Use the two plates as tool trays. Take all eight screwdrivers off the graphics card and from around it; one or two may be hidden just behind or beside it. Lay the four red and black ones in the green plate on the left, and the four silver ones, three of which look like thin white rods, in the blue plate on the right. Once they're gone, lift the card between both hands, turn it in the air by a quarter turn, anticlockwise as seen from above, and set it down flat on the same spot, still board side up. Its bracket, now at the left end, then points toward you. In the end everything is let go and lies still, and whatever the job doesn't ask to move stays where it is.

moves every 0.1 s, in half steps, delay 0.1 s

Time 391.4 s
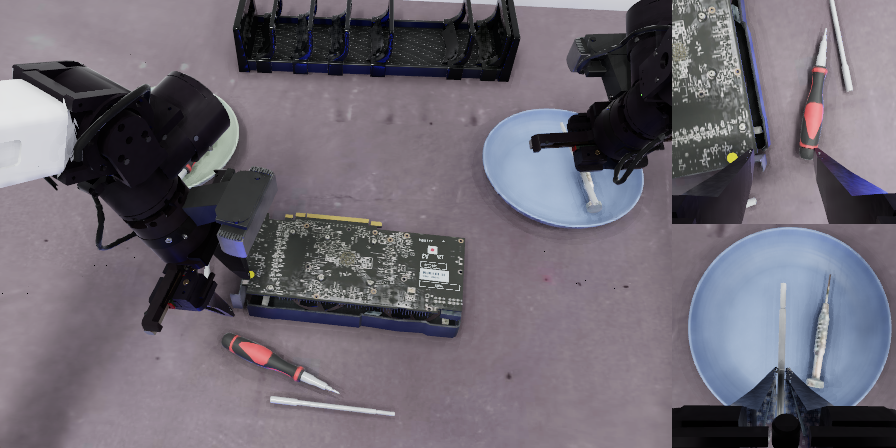C554 R569636373494592540600503509005 L474640328537592491471502404041

R517518520499514496496 L502514471494512503500
R514514518501512496496 L501512476496510502500
R514512516501510496496 L499512478496510502500
R514512516500510498496 L499512480497510504500
R514512516500510498496 L499512480496510502500
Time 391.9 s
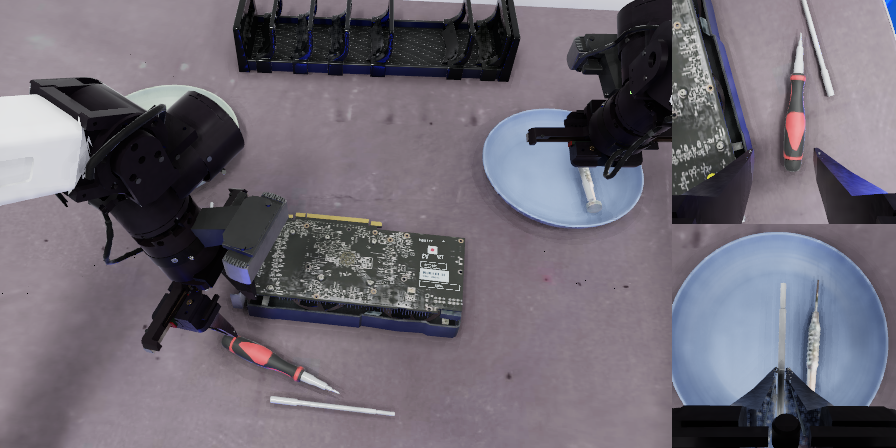C554 R570639377497592540600503502005 L475641324535593488464501407041

R514514512499510496496 L499512478494508503500
R511512509499508496496 L498510482494506503500
R509506507499506496496 L498508486494504503500
R507504505 L497508488
R506506501 L497506488
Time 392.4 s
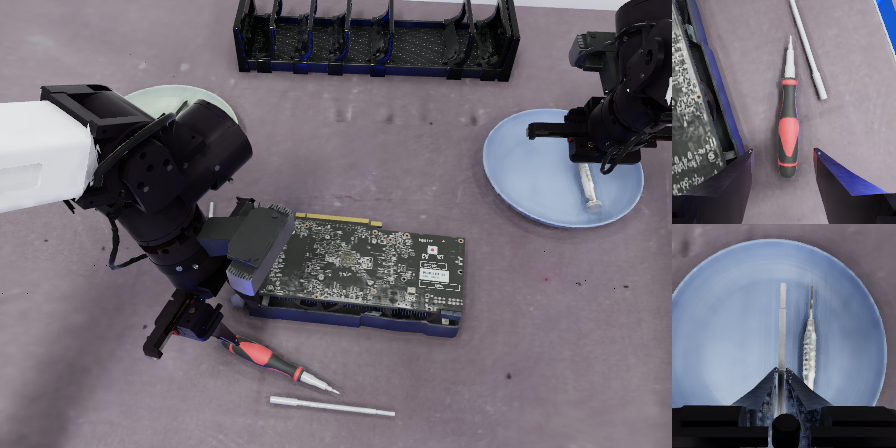C554 R571640379497592540600503499005 L476642322534593486460501408041

R506508499 L497506490
R508506501 L495506491
R504506501 L497504492
L497502494
L499502496
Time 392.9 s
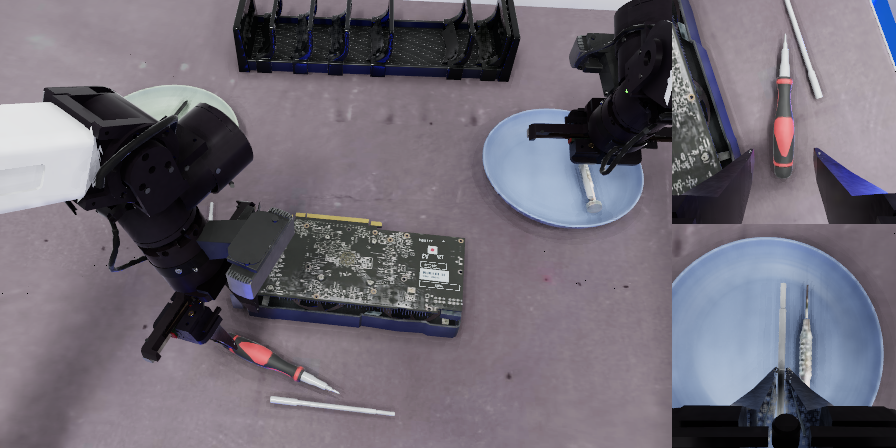C554 R572641379499592539600502497005 L475643321532593485460499408041

hold
hold
hold
hold
R501520504 L506524499500502500500
R501540510 L512548497
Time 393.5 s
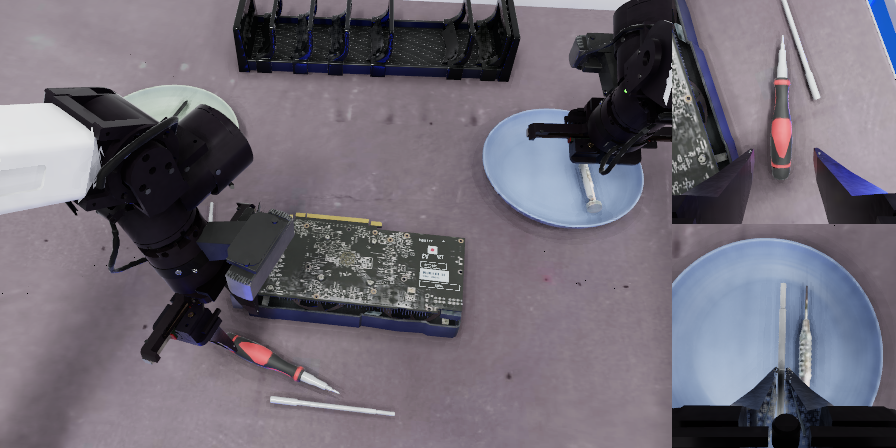C554 R572641379500592540600501497005 L475644321532593484459498409041

R501550508 L514556498502504500500
R503548506 L515550504
R502534504 L511536507
R502524502 L507526505
R502514498 L504514503
